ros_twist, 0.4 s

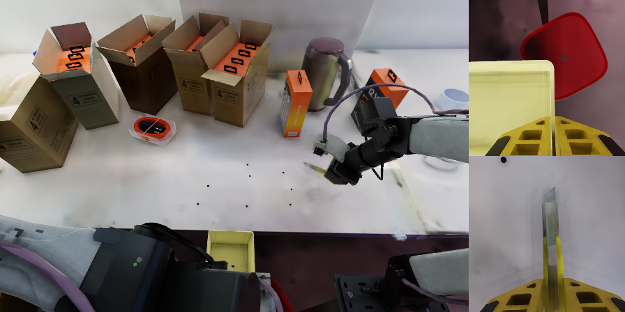R 279 -242 47, 28 28 -92, 83 -55 9, 13. L -28 23 87, 1 -34 -94, -100 0 -1, 2. Camera -63 1 546, 62 3 -78, 2 -100 -2

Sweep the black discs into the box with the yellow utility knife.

right_twist: {linear: {x: 0.022, y: 0.041, z: -0.004}, angular: {x: -0.02, y: -0.04, z: 0.05}}
right_gripper: {position: 0.000}
left_twist: {linear: {x: 0.003, y: -0.086, z: -0.074}, angular: {x: -0.01, y: 0.00, z: -0.01}}
left_gripper: {position: 0.000}
